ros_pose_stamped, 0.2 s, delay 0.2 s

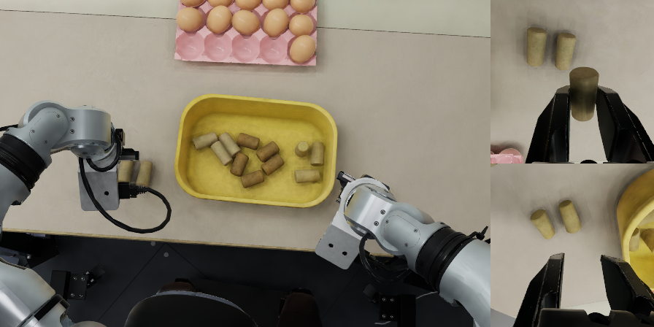R 265 -171 99, 30 -10 -95, 38 93 2, 30. L 279 203 83, 6 10 -99, -17 98 8, 18. Camera 85 -27 904, 25 3 -97, 13 -99 0
right_pose: {position: {x: 0.2653, y: -0.1714, z: 0.0986}, orientation: {x: 0.191, y: 0.969, z: -0.020, w: 0.156}}
right_gripper: {position: 0.0296}
left_pose: {position: {x: 0.2786, y: 0.2033, z: 0.0829}, orientation: {x: -0.085, y: 0.995, z: 0.045, w: 0.036}}
left_gripper: {position: 0.0180}

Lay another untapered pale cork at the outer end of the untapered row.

right_pose: {position: {x: 0.2810, y: -0.1499, z: 0.1039}, orientation: {x: 0.296, y: 0.945, z: -0.022, w: 0.137}}
right_gripper: {position: 0.0298}
left_pose: {position: {x: 0.2712, y: 0.2275, z: 0.0362}, orientation: {x: 0.007, y: 0.998, z: 0.059, w: 0.037}}
left_gripper: {position: 0.0049}
